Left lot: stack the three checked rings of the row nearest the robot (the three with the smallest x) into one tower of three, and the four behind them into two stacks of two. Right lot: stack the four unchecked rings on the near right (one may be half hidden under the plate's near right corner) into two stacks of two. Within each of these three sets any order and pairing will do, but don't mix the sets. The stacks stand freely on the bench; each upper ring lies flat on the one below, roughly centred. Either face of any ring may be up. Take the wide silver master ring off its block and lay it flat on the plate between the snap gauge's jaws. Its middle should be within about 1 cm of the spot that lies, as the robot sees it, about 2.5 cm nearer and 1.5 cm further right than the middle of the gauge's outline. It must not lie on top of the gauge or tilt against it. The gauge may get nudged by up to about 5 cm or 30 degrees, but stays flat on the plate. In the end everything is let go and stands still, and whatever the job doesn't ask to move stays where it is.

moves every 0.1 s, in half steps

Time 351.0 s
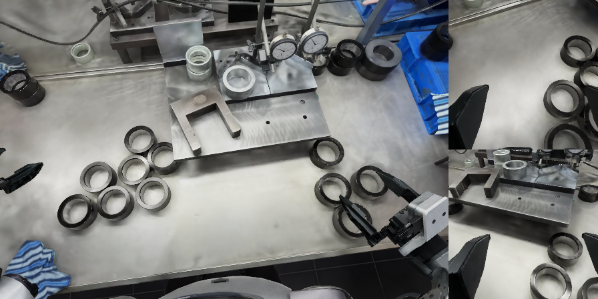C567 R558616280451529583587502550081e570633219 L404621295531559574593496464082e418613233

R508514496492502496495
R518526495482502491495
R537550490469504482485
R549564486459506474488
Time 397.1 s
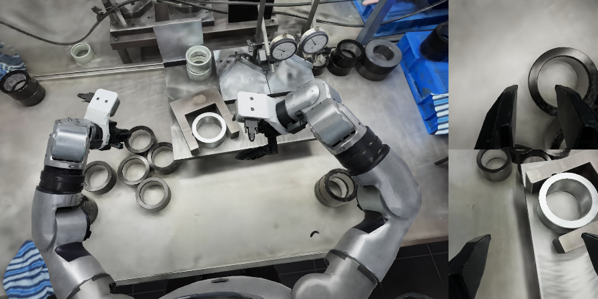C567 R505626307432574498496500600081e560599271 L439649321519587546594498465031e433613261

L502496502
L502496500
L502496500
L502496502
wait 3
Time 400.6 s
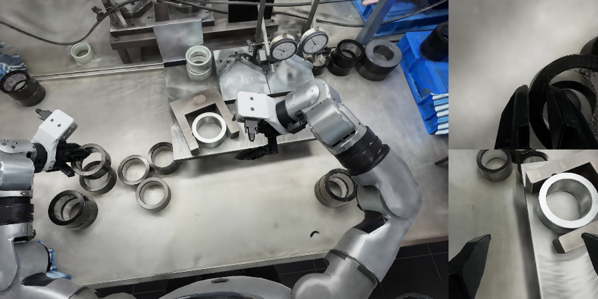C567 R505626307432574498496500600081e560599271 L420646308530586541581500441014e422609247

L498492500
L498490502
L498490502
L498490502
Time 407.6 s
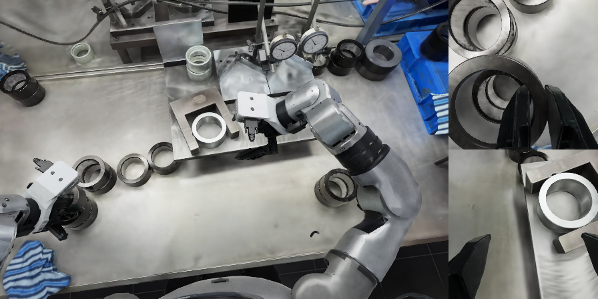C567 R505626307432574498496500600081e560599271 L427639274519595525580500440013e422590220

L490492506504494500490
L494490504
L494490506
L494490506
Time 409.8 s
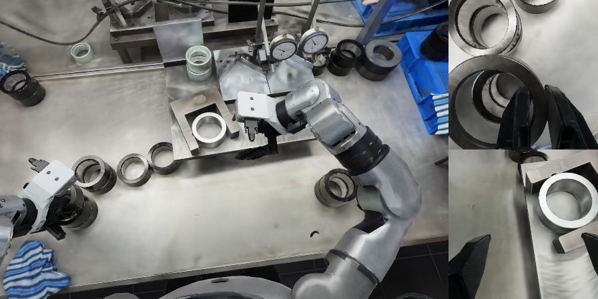C567 R505626307432574498496500600081e560599271 L425639274518595527581500442013e423590220

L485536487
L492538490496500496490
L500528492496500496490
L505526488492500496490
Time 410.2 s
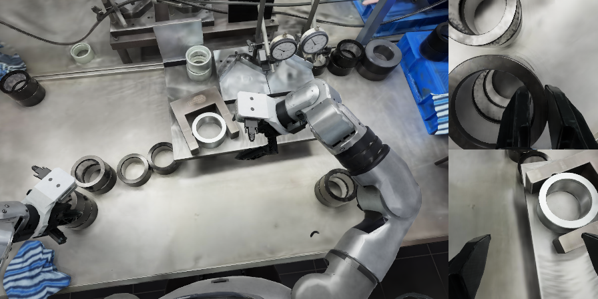C567 R505626307432574498496500600081e560599271 L424645273520595525581498442013e423590220

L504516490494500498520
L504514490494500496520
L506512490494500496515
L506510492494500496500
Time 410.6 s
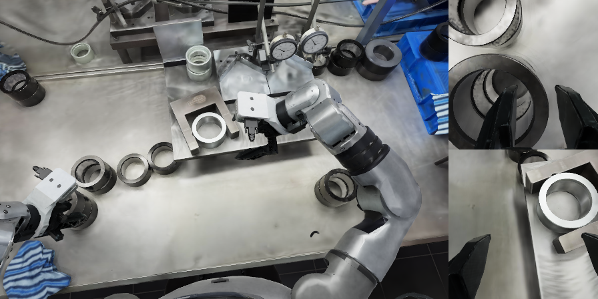C567 R505626307432574498496500600081e560599271 L424645273520595525581498442031e423590220

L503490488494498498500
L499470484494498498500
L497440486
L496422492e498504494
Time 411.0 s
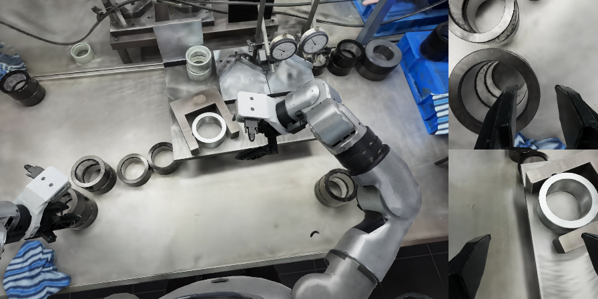C567 R505626307432574498496500600081e560599271 L424638272521595524581496442031e423589220

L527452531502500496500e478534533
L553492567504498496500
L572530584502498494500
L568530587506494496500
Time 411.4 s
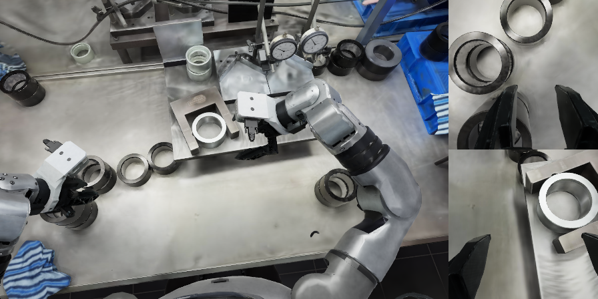C567 R505626307432574498496500600081e560599271 L435636284527592527579495439031e420599232

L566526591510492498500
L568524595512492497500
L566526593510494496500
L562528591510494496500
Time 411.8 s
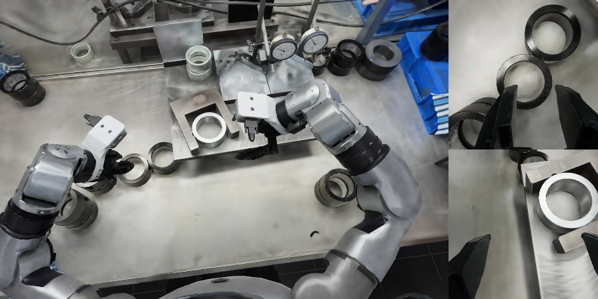C567 R505626307432574498496500600081e560599271 L448641301530589534580496440031e424609250

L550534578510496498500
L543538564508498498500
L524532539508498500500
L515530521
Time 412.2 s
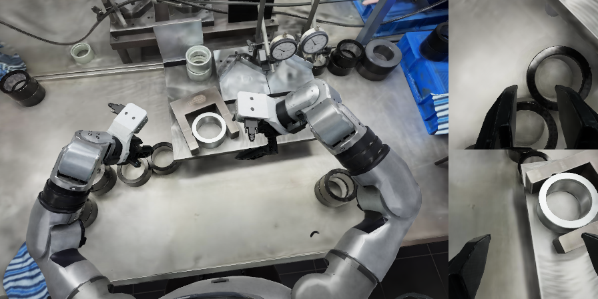C567 R505626307432574498496500600081e560599271 L455647311531587539582496443031e430615258

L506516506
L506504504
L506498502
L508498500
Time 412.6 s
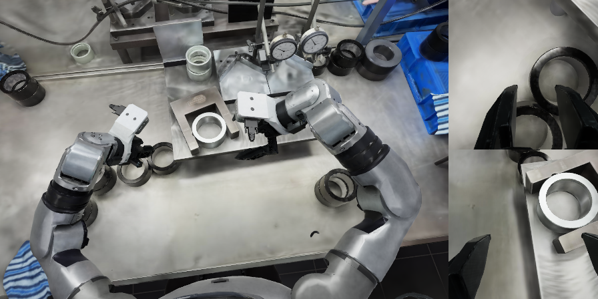C567 R505626307432574498496500600081e560599271 L455649312531587540582497443031e430617258

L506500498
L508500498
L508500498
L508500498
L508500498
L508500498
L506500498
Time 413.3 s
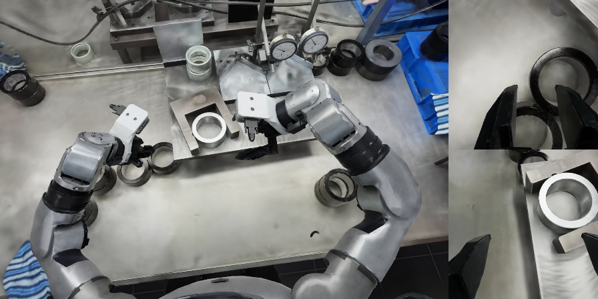C567 R505626307432574498496500600081e560599271 L455649312531586540582497443031e430617258

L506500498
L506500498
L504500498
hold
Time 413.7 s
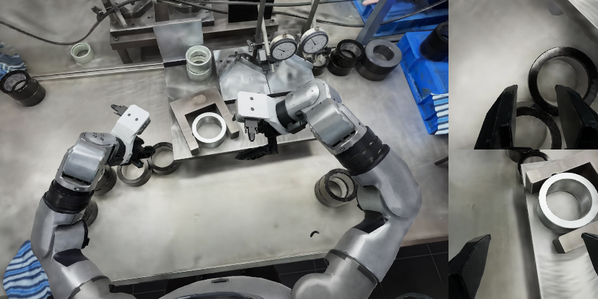C567 R505626307432574498496500600081e560599271 L455649312530587539582498442031e431617258

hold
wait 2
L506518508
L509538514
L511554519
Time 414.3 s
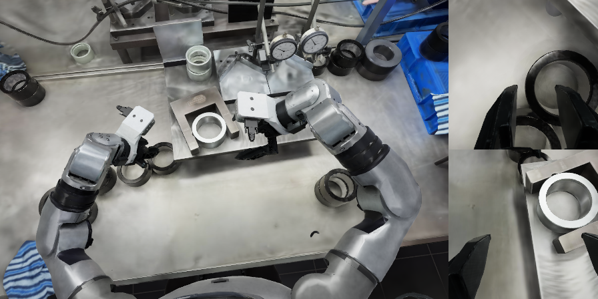C567 R505626307432574498496500600081e560599271 L457653313531587539581497441031e432619259

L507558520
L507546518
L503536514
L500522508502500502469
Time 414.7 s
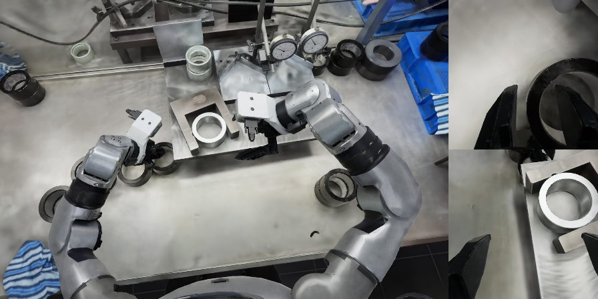C567 R505626307432574498496500600081e560599271 L458660315531587539581498442024e434623259

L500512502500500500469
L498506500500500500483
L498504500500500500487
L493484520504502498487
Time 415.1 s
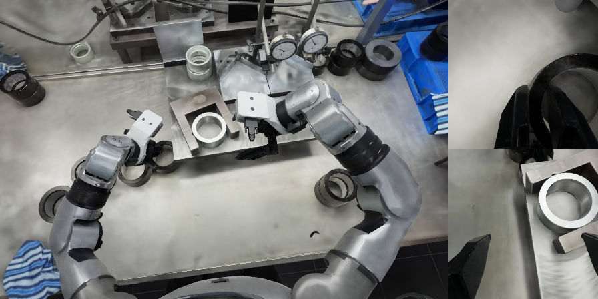C567 R505626307432574498496500600081e560599271 L458660316531587539581498441014e434622260

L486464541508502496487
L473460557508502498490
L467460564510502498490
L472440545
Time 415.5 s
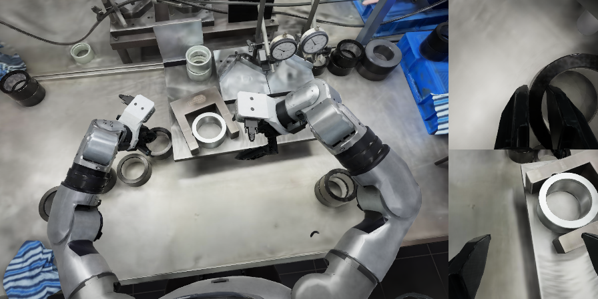C567 R505626307432574498496500600081e560599271 L454655324531586541581499441014e436616263

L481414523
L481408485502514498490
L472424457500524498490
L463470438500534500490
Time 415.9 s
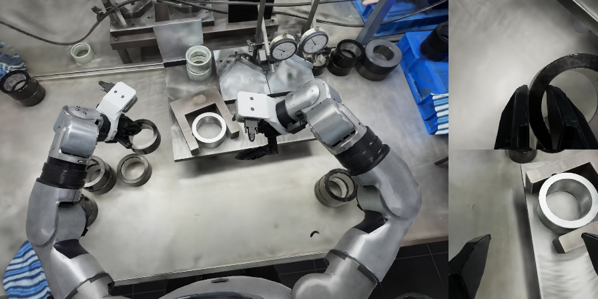C567 R505626307432574498496500600081e560599271 L447644321533586539577499436014e433609261

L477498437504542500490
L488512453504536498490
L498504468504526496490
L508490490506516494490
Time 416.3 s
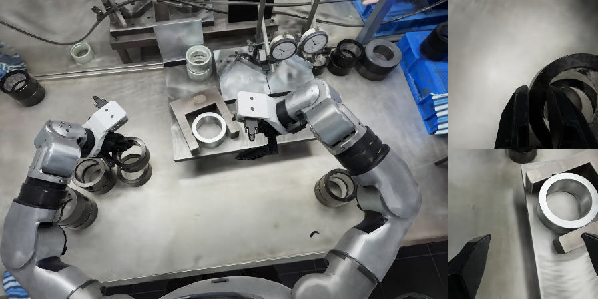C567 R505626307432574498496500600081e560599271 L444647312538587532565500424014e426610254

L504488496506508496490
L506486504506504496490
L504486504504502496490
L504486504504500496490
